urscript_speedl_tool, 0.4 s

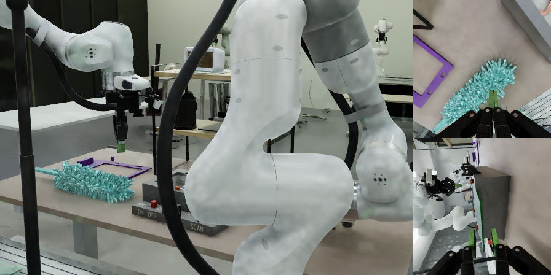R 143 384 1046, -89 14 43, 12 99 -6, 29. L -243 318 1270, 0 100 0, 28 0 -96, 0. Camera 458, 0 22 98, 100 0 0

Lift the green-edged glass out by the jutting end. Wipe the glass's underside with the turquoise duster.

speedl(in_tool([0.000, 0.000, 0.000, 0.00, 0.00, 0.00]), a=5) # right
rq_move(166) # right
speedl(in_tool([-0.084, -0.076, 0.003, 0.00, 0.00, 0.36]), a=5) # left
rq_move(255) # left
